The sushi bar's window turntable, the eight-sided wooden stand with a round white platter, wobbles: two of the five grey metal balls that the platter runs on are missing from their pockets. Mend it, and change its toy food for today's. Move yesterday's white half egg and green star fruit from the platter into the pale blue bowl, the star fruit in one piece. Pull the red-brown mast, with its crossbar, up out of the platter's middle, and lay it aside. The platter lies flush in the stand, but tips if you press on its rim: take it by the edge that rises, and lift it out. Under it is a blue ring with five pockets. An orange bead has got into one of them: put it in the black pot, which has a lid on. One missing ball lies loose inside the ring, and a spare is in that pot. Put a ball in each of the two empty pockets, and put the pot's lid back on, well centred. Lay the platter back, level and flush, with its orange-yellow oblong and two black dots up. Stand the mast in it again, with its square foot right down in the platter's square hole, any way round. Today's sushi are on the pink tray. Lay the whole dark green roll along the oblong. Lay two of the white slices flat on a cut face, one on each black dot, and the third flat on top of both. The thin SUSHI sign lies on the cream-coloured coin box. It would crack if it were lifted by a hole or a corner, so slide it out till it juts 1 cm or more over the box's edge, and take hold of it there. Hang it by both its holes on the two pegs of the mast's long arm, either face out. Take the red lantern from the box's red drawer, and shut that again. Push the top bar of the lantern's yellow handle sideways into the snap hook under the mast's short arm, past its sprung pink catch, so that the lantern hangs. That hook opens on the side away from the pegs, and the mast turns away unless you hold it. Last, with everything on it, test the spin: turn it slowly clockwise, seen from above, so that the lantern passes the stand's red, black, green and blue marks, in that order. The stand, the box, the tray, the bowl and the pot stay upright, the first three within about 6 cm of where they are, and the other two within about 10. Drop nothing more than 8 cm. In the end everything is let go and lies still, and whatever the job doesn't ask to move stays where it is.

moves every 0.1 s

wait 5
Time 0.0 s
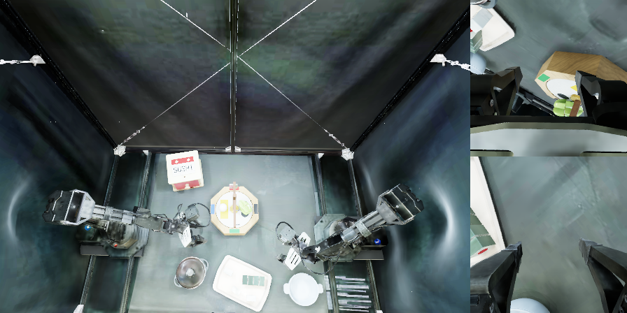C564 R550792284451586517561520577064 L471788300572569497465541584064

R491498512503504501500 L493495504504501503500
R482496524507508502500 L487490508507502505500
R475493531508511503500 L485486510509503506500
R471490531508511504500 L482487510509503508500
R470489532509510504500 L481486511509502509500
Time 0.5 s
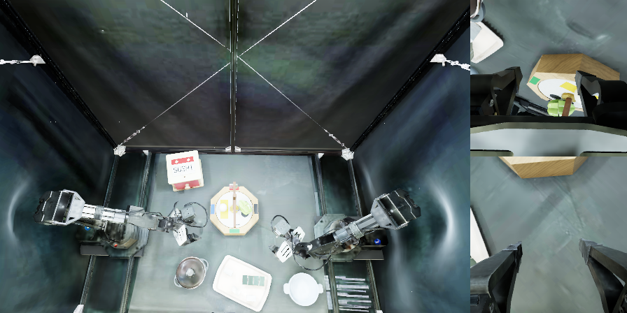C564 R544791295453583531570513571064 L463785304564577502464528589064

R472489529508508504500 L484486512508501508500
R472489529509508504500 L484486512507502509500
R471488531509508504500 L483486513507502511500
R473488528509507504500 L484486513505501510500
R473488530508508505500 L484486512504502511500
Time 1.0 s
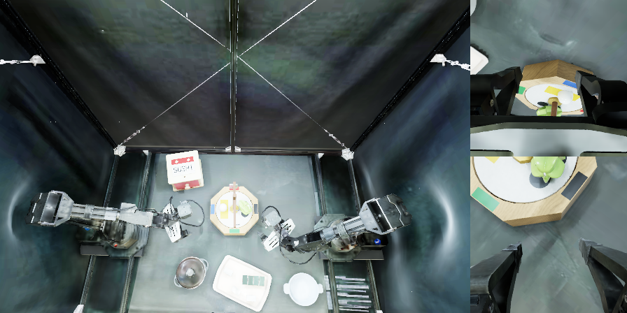C564 R534789308455576547577506563064 L454782308550586508463513592064

R471488531509508505500 L482487512503502512500
R472488530509507505500 L484487511502501511500
R473487529508506505500 L486487510501501511500
R476487526508505505500 L489488509500501510500
R478488523507505505500 L490490508500500509500
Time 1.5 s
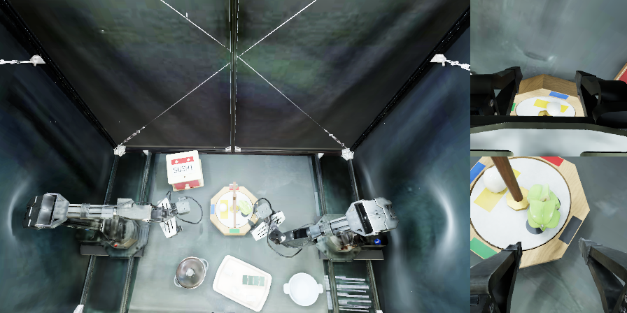C564 R524787321458568560583502556064 L445779312534594509465504593064

R481488520506504504500 L493490507500500506500
R485489514504503503500 L496491506500500504500
R490490508502502503500 L496493506499500505500
R493491504501501503500 L495493506499500506500
R494492501501500503500 L495494506498499507500
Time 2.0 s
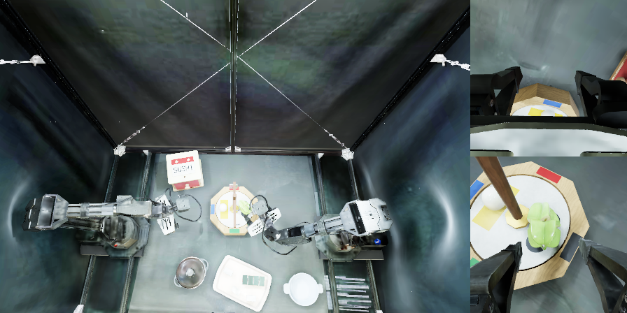C564 R521786325459565564584500554064 L441777314524597507465502594064

R495492502501501503500 L496495505499500506500
R495492502501501503500 L497495505499500505500
R495492501500501503500 L498495505499500504500
R495492501 L499495504499500504500
R496493499500500502500 L500496503
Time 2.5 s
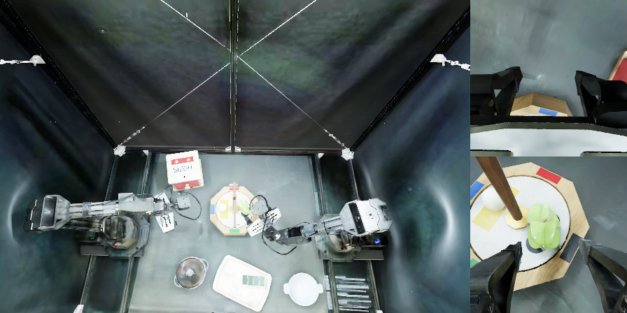C564 R521786325459565564584500554064 L438776315515599505465501594064

R497493498500499502500 L501496502
R497493498 L502497501
R496492499 L503497502
R496492500 L503497502
R497492500 L503497501
R497492499 L503497501
R496492499 L503497502
R497492499 L503497501
R497492500 L503497502
R496491499 L503497502
R497492500 L504496502
R497492500 L503497501
R496492499 L503497501
R497492499 L503497501
R496491499 L504496501
R497492500 L503497501
R496492499 L503497501
R496492500 L503497501
R496492499 L503498501
R497492500 L503498501
R497492499 L503498501
R496491499 L502498501
R497492499 L503498501
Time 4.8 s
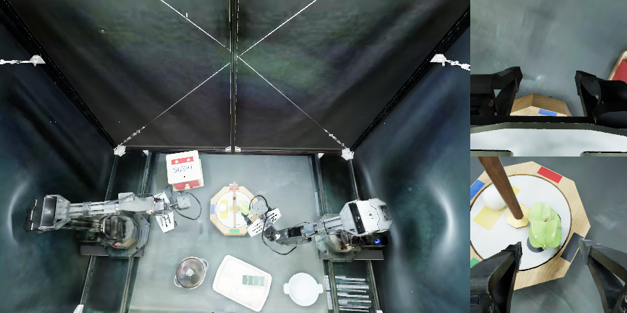C564 R521786325458565564584500555064 L438776315515599505465501594064

R497492500 L502498501
R497492500 L502498501
R497492500 L502498501
R497492499
R496492499 L502498501
R497493500 L502498501
R496492499 L502499501
R497493499 L502499501
R497492500 L502499501
R497492500 L502499501
R497493499 L502498501
R497492500 L502499501
R496492499 L502498501
R492496503500500503500 L502499501
R487500506500499504500 L502498501
R485505509500499503500 L502499501
R487509510 L502499501
R488508509 L502498501
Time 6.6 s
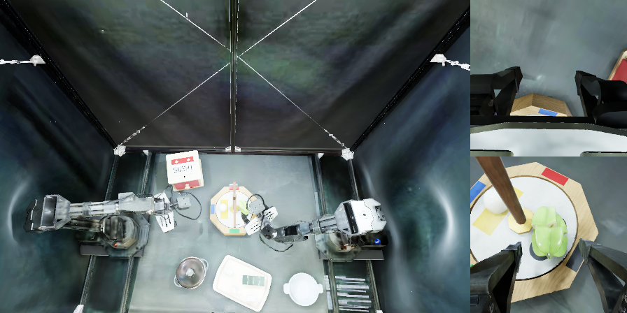C564 R518790327457564563583501556064 L438776315515599505465501594064

R488507509 L502498501
R489505509 L502499501
R490503509 L502498501
R492501506 L502498501
R492499506
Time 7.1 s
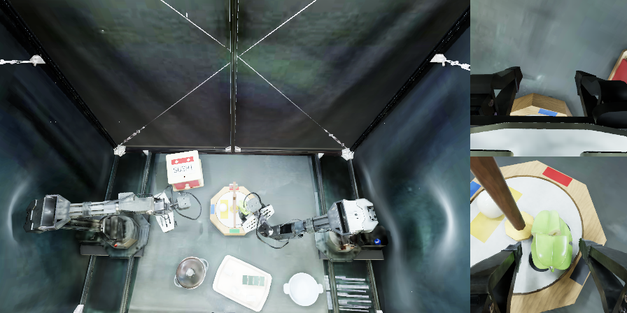C564 R515794330457565563583501556064 L438776315515599505465501594064

R493498506 L502499501
R493498506 L502498501
R493498506 L502499501
R494497504 L502498501
R495495502 L502498501
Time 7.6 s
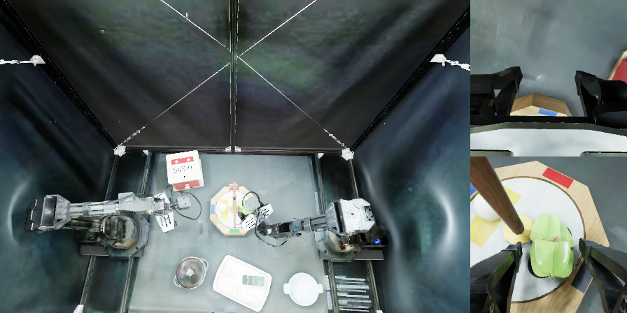C564 R514795331457565563583501556064 L438776315515599505465501594064

R496494502 L502499501
R496495501 L502499501
R496494502500500502494 L502498501
R496494502500500502494 L501499501
R497495501500500501488 L502498501
R500497501500500500488 L502499501
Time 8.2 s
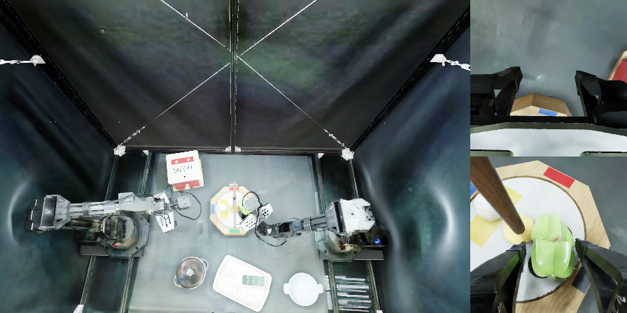C564 R514795331456565562582501557053 L438776315515599505465501594064

R500498501500500500488 L502498501
R500497501500501501488 L502498501
R500496501500501501488 L502499502
R500496501501501501494 L502498501
R499497501501501501494 L502498501
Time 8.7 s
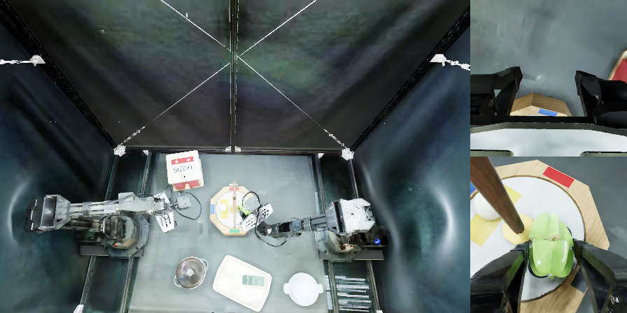C564 R515795331457565563582500557048 L438776315515599505465501594064

R499496501500500501494 L502498501
R498496501500500501504 L502499501
R499497501 L502499501
R499497501 L502499501
R498496500 L502498501
R499497501 L502498501
R499496501 L502499501
R499496501 L502498501
R499496500 L502499501
R499497501 L502498501
R499496500 L502498501
R499496501 L502498501
R499496500 L502498501
R499497501 L502498501
R499496501 L502498501
R499496501 L502499501
R499496501 L502498501
R499497501 L502499501
R499497501 L502498501
R499496501 L502498501
R499496501 L502498502
R504489494 L501499501
R509481487 L502499501
R516477477500499500500 L502499501
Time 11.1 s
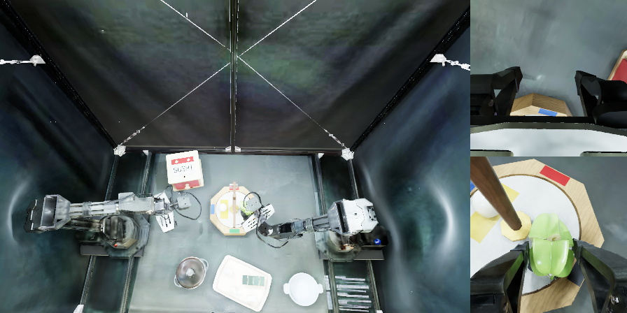C564 R517793329458565563583499556048 L438776315515599505465501594064

R519477468499497499500 L502498501
R518482472498497498500 L502499501
R520488471497496496500 L502499501
R523493469496495495500 L502499501
R525495465495494494500 L502499501
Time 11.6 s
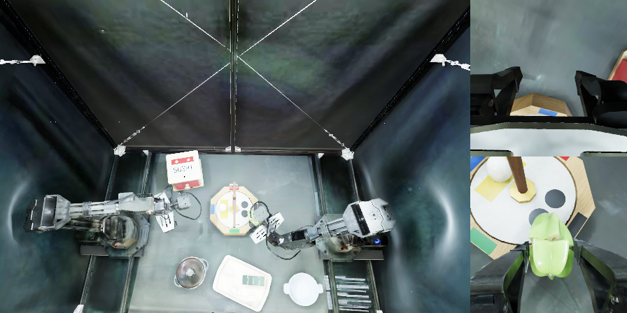C564 R525789316459571557578495562048 L438776315515599505465501594064

R517496476497496497500 L502498501
R518496477496496496500 L501499501
R521496472496494495500 L502498501
R524496465495492494500 L502499501
R518496472496494496500 L502498501
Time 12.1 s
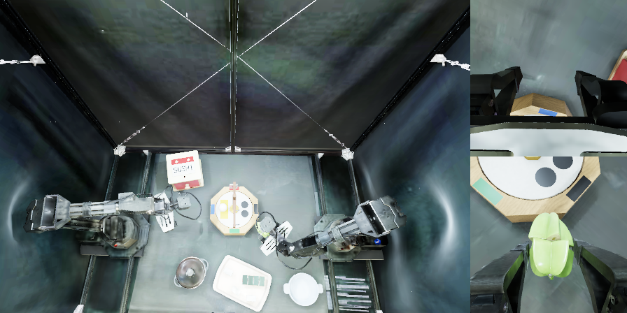C564 R534788304460577549572493569048 L438776315515599505465501594064

R518497473495494495500 L502498502
R522498471494493494500 L502498501
R525497466493491493500
R519497473495493495500 L502499501
R518497474495493495500 L502499501
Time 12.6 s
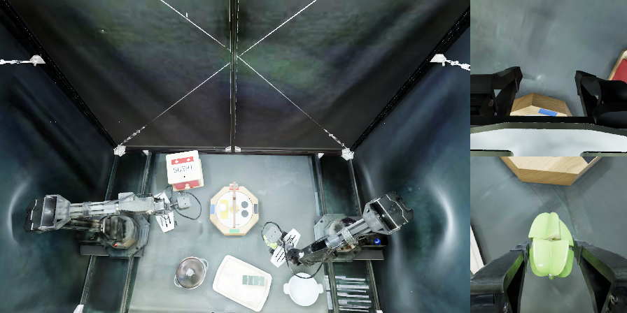C564 R542788292463584539563492577048 L438776315515599505465501594064

R522498471494492493500 L502499501
R524497465493491492500 L502498501
R524497463492490492500 L502499501
R523495462491489492500 L502498501
R520493463492490493500 L502498501
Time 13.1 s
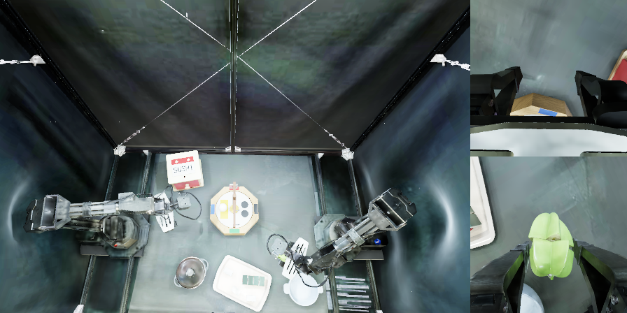C564 R553788279471592526550492586048 L438776315515599505465501594064

R520493462491490492500
R520493461491489492500 L502499501
R519494465492491492500 L502498501
R520495464493490491500 L502499501
R522496463493490490500 L502498501
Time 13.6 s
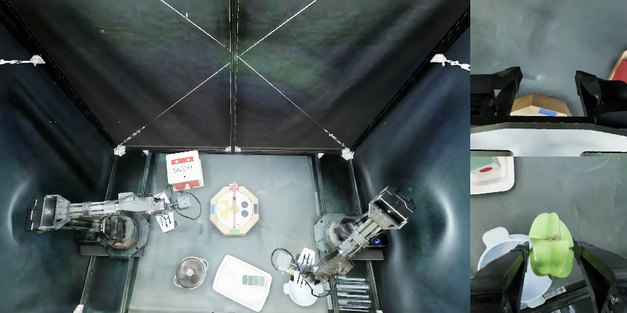C564 R563788265482598513535494593048 L438776315515599505465501594064

R519498467493491490500 L502498501
R520498465493490490500
R521497464493490489500
R519497468493491491500 L502498501
R514508476495494493500 L502499501
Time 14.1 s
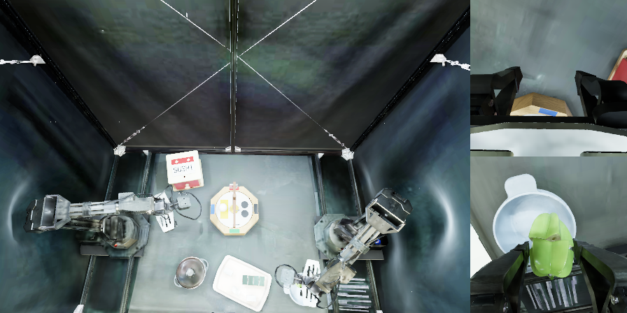C564 R572788252496600503521498598048 L439776315515599505465501594064

R511518483496496495500
R507515488497497497500
R505517494 L502499501
R503519497 L501498501
R503520498
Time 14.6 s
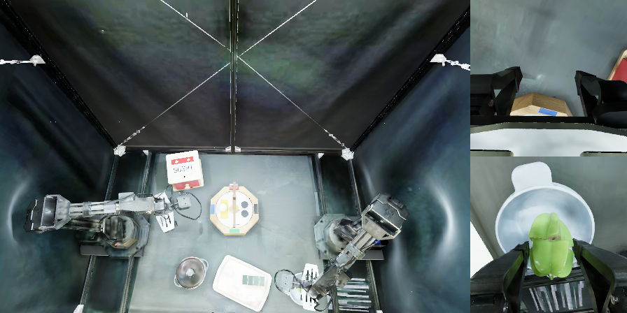C564 R573796249500600500519500598048 L439776315515599505465501594064

R503517498
R503512499
R503510499
R502509499
R503508499
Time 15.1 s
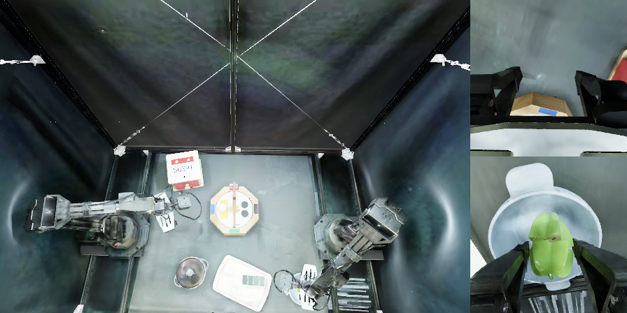C564 R573801249500600500519500598048 L439775315515599505465501594064

R503507499
R503507499
R502506499
R502504499
R502502499
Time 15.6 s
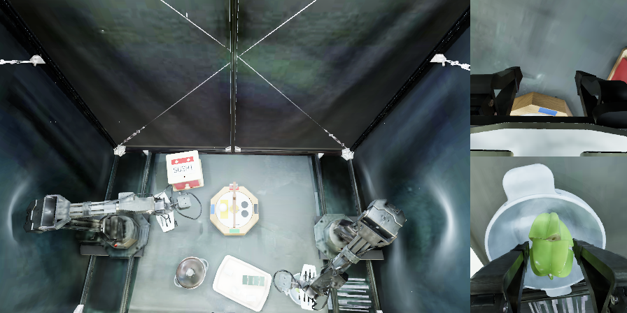C564 R573803249500600500519500598048 L439775315515599505465501594064

R503502499
R502501499
R502501499500500500514
R502501499500500500509
R503501500
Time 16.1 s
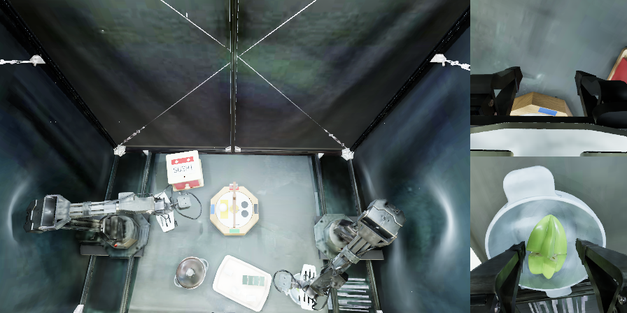C564 R573803249499600500519500598057 L439775315515599505465501594064

R502501499
R503501499
R502500499
R501500498
R500500499
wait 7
R499484497499500500500 L494498499501499498500
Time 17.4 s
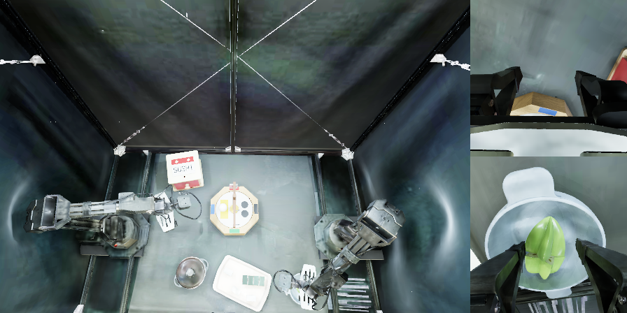C564 R573803249500600500519500598057 L439775315516599506465500594064

R497470496498500501500 L488495498502499498500
R495459494497500502500 L482495496501499498500
R485462500497500503494 L481496495501499499500
R475466507497501503494 L481497495
R468470512498503503500 L481497495500498500500
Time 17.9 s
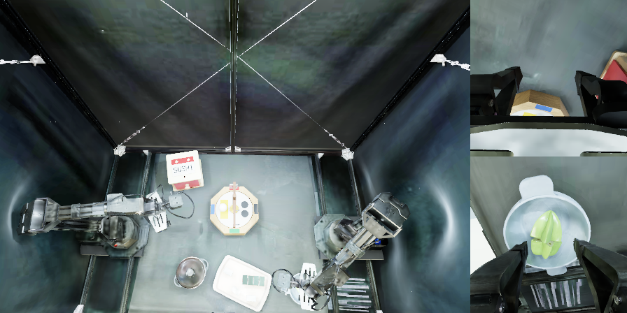C564 R569790250499600499519501598052 L433771315520598508463500593064

R464474514499503503500 L481497495
R462478515499502503500 L482498495500499500500
R461480516500502503500 L482498495
R472487512 L486500496500499501500
R473486512 L492503496
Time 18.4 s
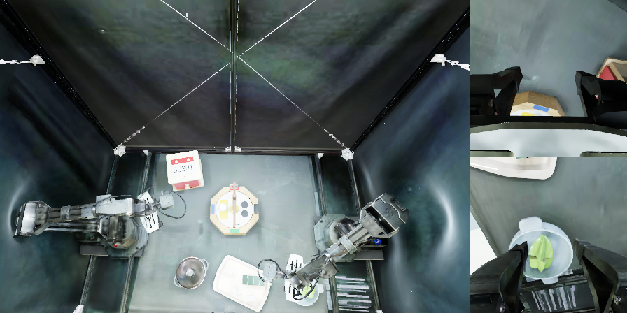C564 R555782256497600499521501598051 L427769314522597509461500592064

R469483513500499502500 L496504498
R462480516500500503500 L497505497
R471485513 L497505498
R471484512500499503500 L497505498
R468482513500498504500 L497504498
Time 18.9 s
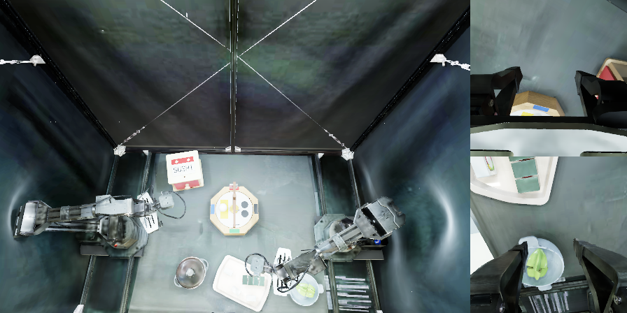C564 R543776261495600500519501598051 L427769314522597509461500592064

R462479516500498504500 L497505498
R471483513500499503500 L497505498
R471483513500499503500 L497505498
R468480513500498504500 L497505498
R463478517500497504500 L497505498
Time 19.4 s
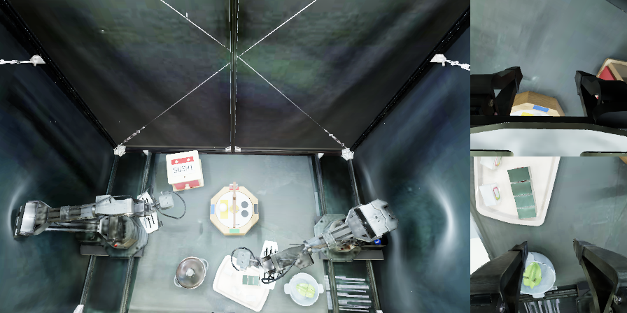C564 R530770267492600500515501599051 L427769314522597509461500592064

R472483514500498503500 L497505498
R472482514500498504500 L498504498
R468480514500497505500 L497505498
R463477517501496505500 L497505498
R473481514500498504500 L498504498
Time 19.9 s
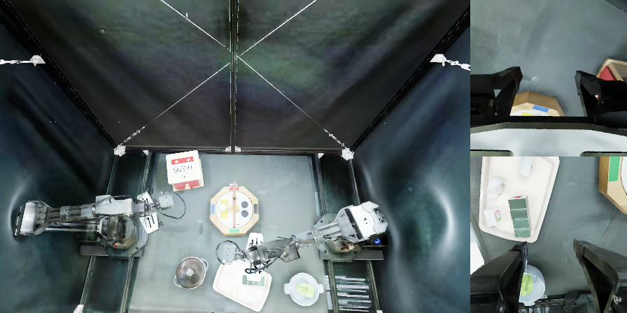C564 R518764273489599501510500599051 L427769314522597509461500592064

R473480513500497505500 L497505498
R469479514501496505500 L497504498
R464476517501495506500 L498504498
R474481514501497505500 L498504498
R473481515501497505500 L498504498
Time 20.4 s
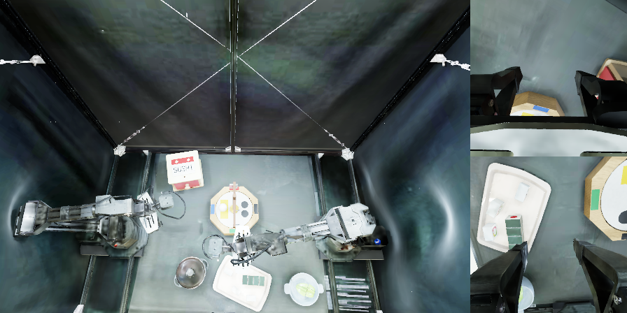C564 R506758278484599502503499600051 L427769314521597509461500592064

R469478516501495506500 L498504498
R466477520501495506500 L498504498
R466480526502494505500 L498505498
R468484530503494503500 L498504498
R476487525502496503500 L498504498
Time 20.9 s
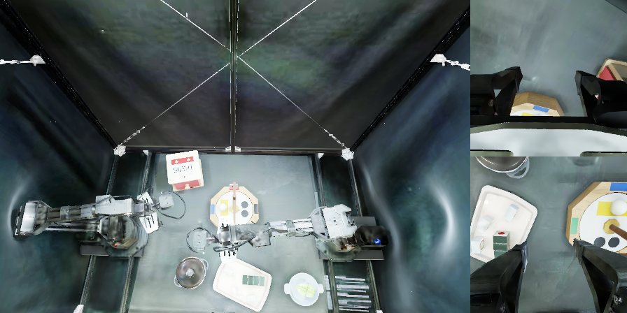C564 R493754287481598503493495600051 L427769314521597509461500592064

R480493528503495501500 L498504498
R481498531503494499500 L498505498
R486498527502496499500 L498504498
R491503530502497497500 L498504498
R493506533502496496500 L499504498
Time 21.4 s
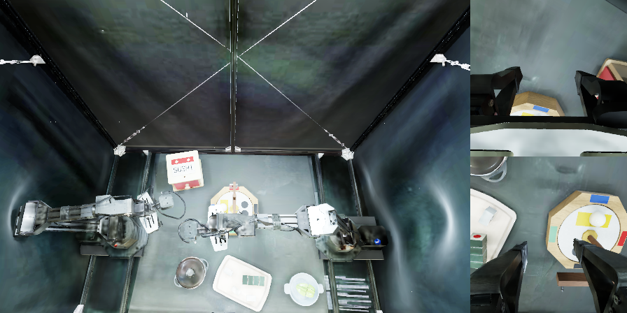C564 R487758298487599506484492598051 L427769314521597509461500592064

R495509533502496495500 L498504498
R497512535502497495500 L498504498
R498513535501496494500 L498504499
R499515535501496494500 L498504498
R500507526501498496500 L498504498
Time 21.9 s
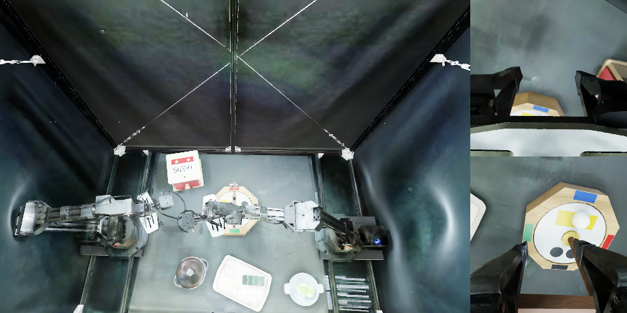C564 R486769312500600508476493597051 L427769314521597509461500592064

R499506525500498497500 L498504498
R499508528500497497500 L498504498
R499512533499496496500 L498505498
R500506528 L498504498
R500504525500499498500 L498504498
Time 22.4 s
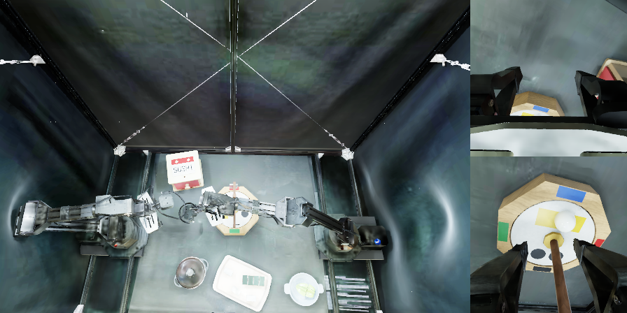C564 R486778323509599507471496596051 L427769314521597509461500592064

R499501521500498499500 L498505498
R499501519 L498504498
R499500519499499501500 L498505498
R499497517500499501500 L498504498
R499495514 L498504498
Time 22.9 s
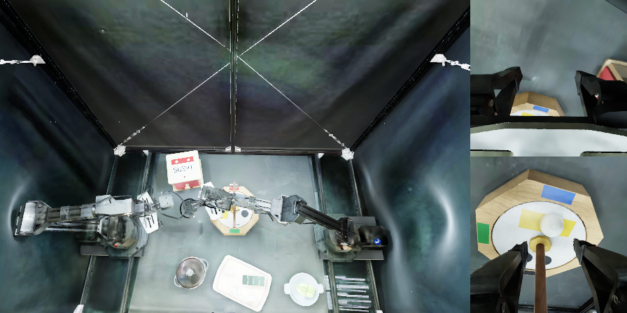C564 R486783329513599507468498595051 L427769314521597509461500592064

R498494511500499501500 L498504498
R498492510 L498504498
R499491509 L498504498
R499490508 L498504498
R499490505500500502500 L499504498
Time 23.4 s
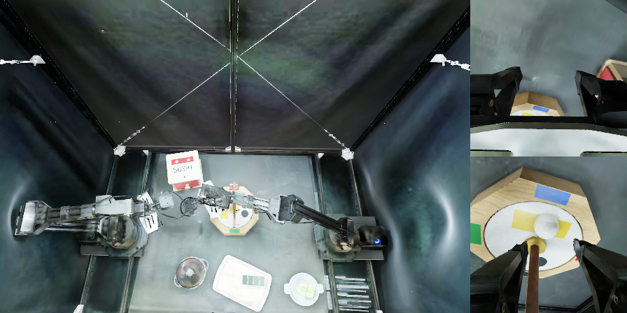C564 R486785331515599506467499594051 L427769314521597509461500592064

R499491504 L500503499
R499492502 L500503499
R499490502 L500502499
R499489502 L500502499
R500488502 L500502499
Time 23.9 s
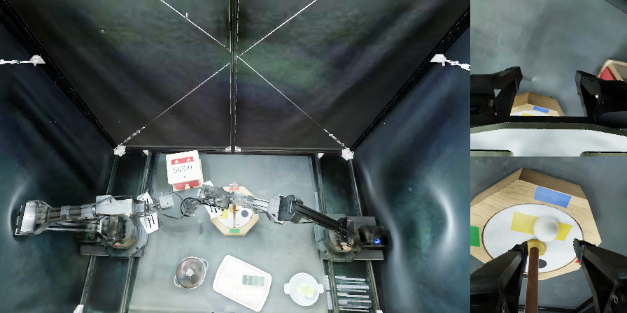C564 R486786331515599506467499594051 L427769314521597509461500592064

R500487502
R500487502
R500487502
R500486502 L500502499
R499487502
R500487502
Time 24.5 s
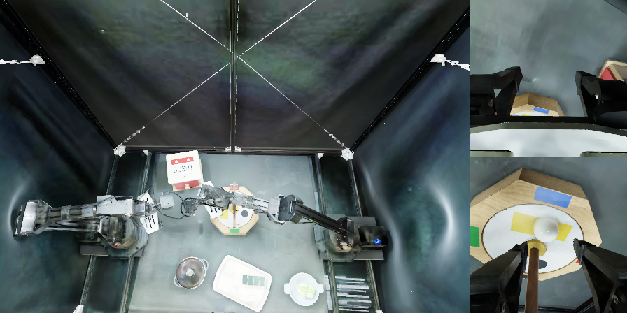C564 R486787331515599506467499594051 L427769313520598509461500592064

R499486502
R499485502
R499485502
R499485502
R499485502
R499485502
R499485502
R499484502
R499484502
R499484503
R499485502
R498485502500500503500
R499485503
R498485502500500503500
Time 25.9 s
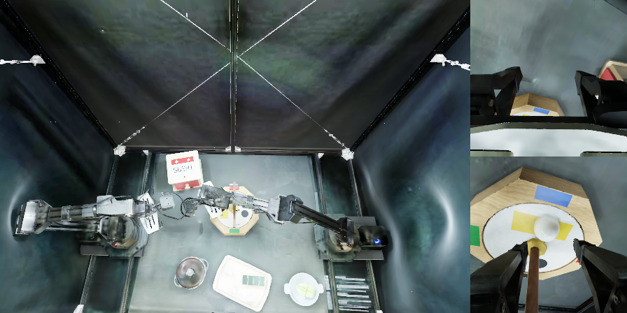C564 R487787331516599506467499594051 L427769313520598509461500592064

R498486502500500503500
R498487502500500503500
R498487502500500503500
R498487502500500503500
R498487502500500503500
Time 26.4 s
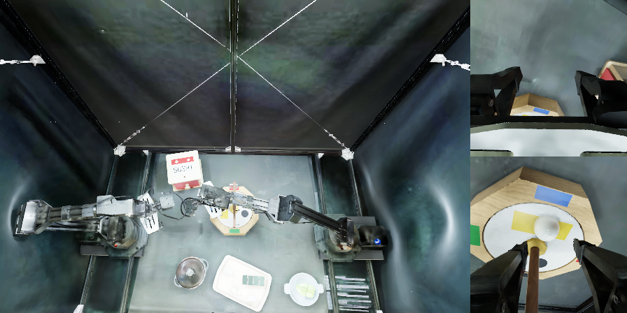C564 R487786331516599506467500594051 L427769313520598509461500592064

R498487502500500503500
R499487502500500503500
R498487502500500504500
R498487502500500503500
R500486503
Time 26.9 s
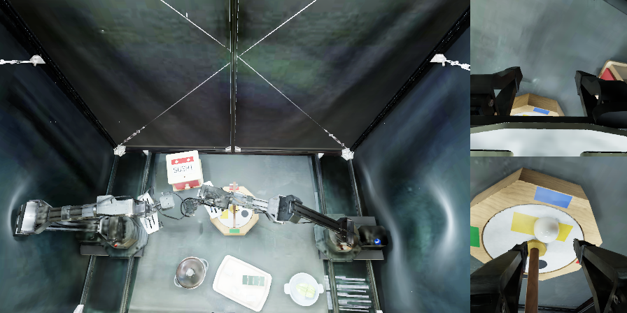C564 R486787331516599506467500594051 L427769313520598509461500592064

R499485503500500503500
R498486503501500503500
R499486502500500503500
R498485502500500504500
R498487502500500503500
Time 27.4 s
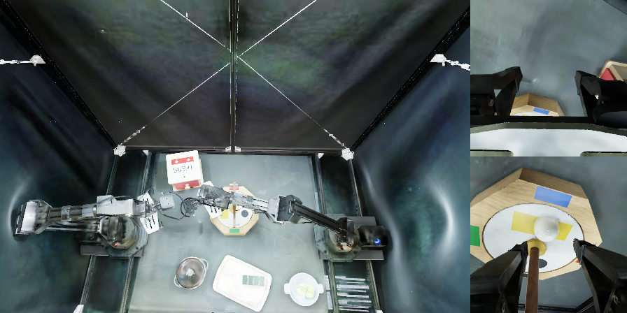C564 R486787331516599506467500594051 L427769313520598509461500592064

R499487502500500503500
R499487502500500503500
R499486502500500503500
R500486502
R500486502
R499487502500500503500
R499487502
R502485504501500504500
R505485505501499505500
R506487505501500506500
R506491505501501505500
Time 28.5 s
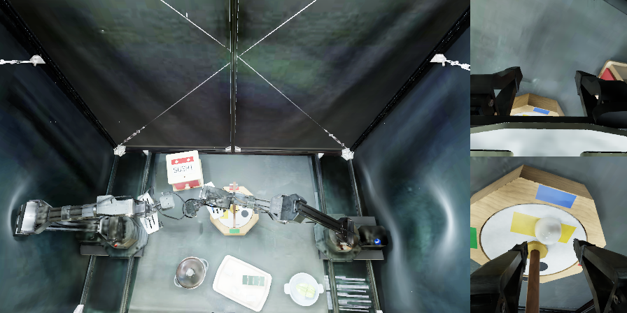C564 R488790331516599506466499594051 L427769313520598509461500592064

R506495506501501504500
R505495504501501503500
R503493505501501504500
R502491505501502504500
R501490506501502504500
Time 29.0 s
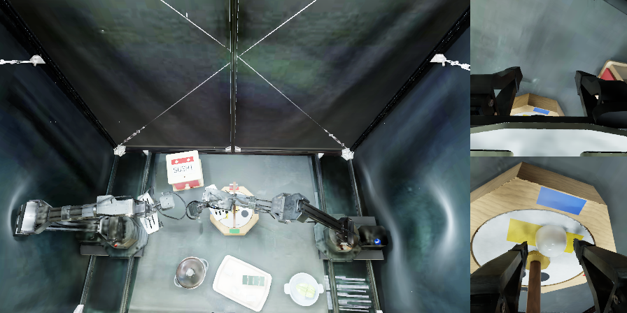C564 R490797331517598506466500594051 L427769313520598509461500592064

R500488505501502504500
R500487505501502504500
R499484504501501504500
R498482504501501505500
R499482505501501504500
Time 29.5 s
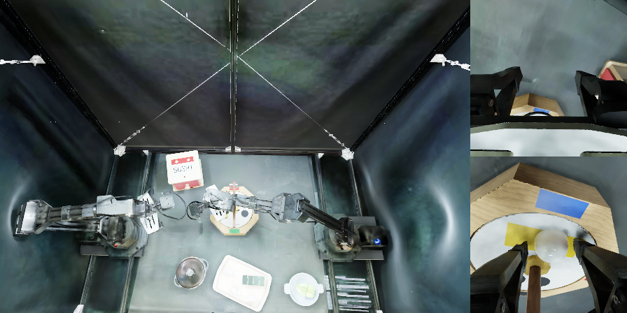C564 R491799331516598507466499594051 L427769313520598509461500592064

R498482504500501504500
R499481504500501504494
R499482504500501504494
R498482504501501504488
R498486503500501503488
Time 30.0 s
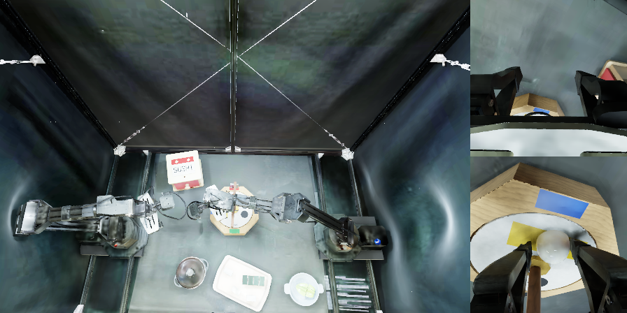C564 R491799331516598507466499594040 L427769313520598509461500592064

R498487503500501502488
R498489502500501502488
R497490502500500502488
R497490502500500502494
R497489502500501503494
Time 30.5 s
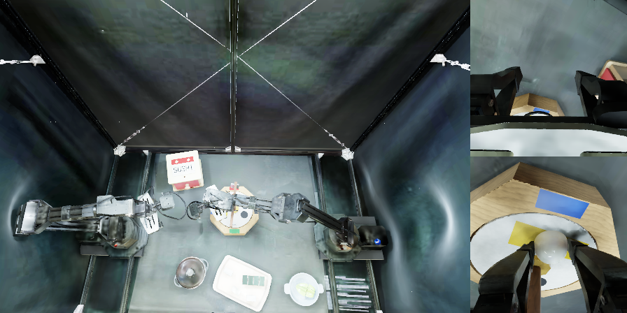C564 R491799331517598507466500594036 L427769313520598509461500592064

R498490503500501503494
R497489503500501503504
R498490502
R498489502
R498489502
R498489502
R498490502
R498490502
R498489502
R497490502
R498489502
R498490502
R498489502
R498489503
R498489502
R497489502
R498489502
R498490502
R498490502
R498490502
R497489502
R498489503
R498490502
R494472492501502505500
R490456483502503507500
R488459470504506508500
R488466459506507509500
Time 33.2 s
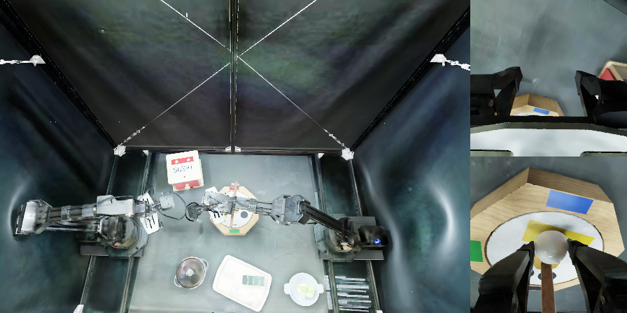C564 R489795326516598508473496596036 L427769313520598509461500592064

R490474459505506508500
R493479460505507508500
R494480462505509509500
R493478460505509510500
R494478470503506508500
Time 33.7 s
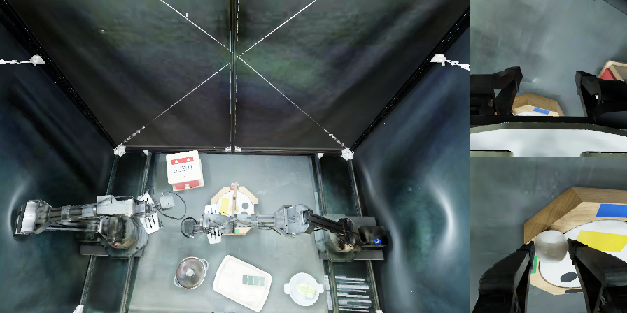C564 R487794308510598514486487598036 L427769313520598509461500592064

R496479469502506508500
R497479467502508510500
R497478462503510511500
R501478456503509511500
R505479455503509510500
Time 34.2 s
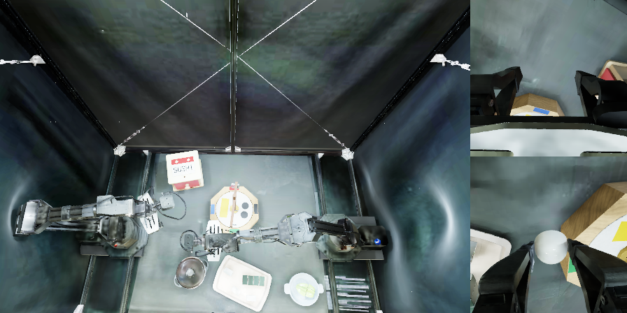C564 R487794293505598518502482598036 L427769313520598509461500592064

R507479460503508509500
R512481465503509509500
R516481465502510509500
R517481467502510509500
R521482468502509508500
